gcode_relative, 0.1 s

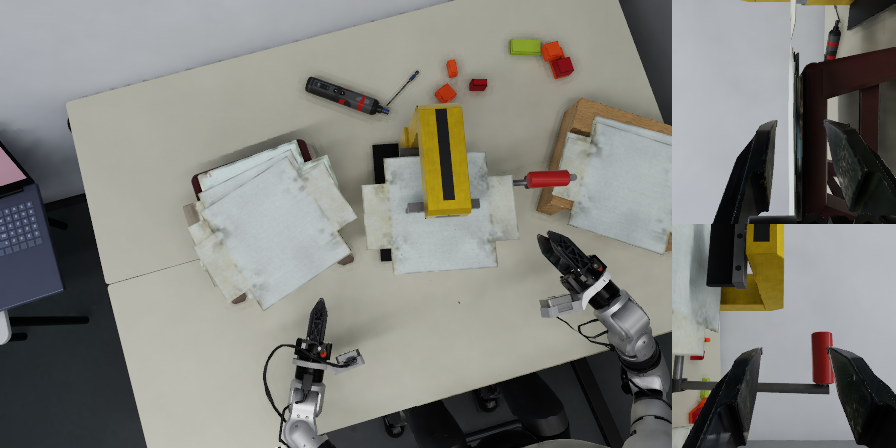R 376 -95 279, 89 46 1, -1 1 100, 45. L 372 279 150, 91 -41 0, -1 -1 -100, 34. Camera 350 260 1261, 14 -4 -99, -26 -97 0

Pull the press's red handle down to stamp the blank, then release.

T1 G91 G1 X4.1 Y-2.9 Z3.4 A0.1 B0.1 C-0.1 S47.1
T2 G91 G1 X0.3 Y5.0 Z0.1 A0.0 B-0.1 C1.0 S34.1
